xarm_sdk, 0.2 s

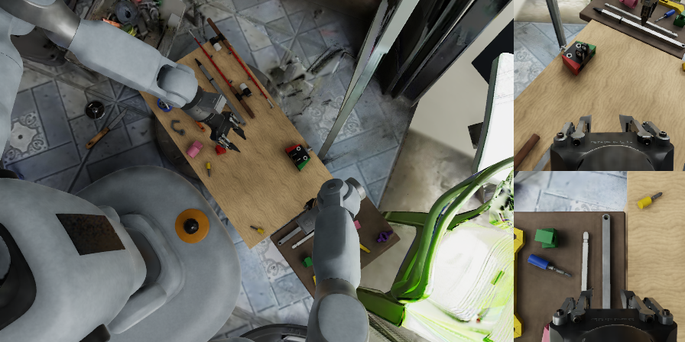R 483 -185 203, -8 -1 -100, 0 100 -1, 40. L 440 117 244, 24 -50 -83, -85 -52 6, 41. Camera 279 -181 1424, 13 17 -98, 81 -58 0
right.set_servo_cartesian([483.2, -184.5, 202.9, -179.5, -4.5, -180.0])
right.set_gripper_position(333)
left.set_servo_cartesian([439.8, 116.8, 243.8, 175.7, -33.8, -56.5])
left.set_gripper_position(345)

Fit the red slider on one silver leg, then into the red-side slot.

right.set_servo_cartesian([484.2, -190.1, 202.1, -178.9, -4.4, -180.1])
right.set_gripper_position(331)
left.set_servo_cartesian([422.8, 138.7, 237.9, 176.2, -35.9, -65.8])
left.set_gripper_position(352)
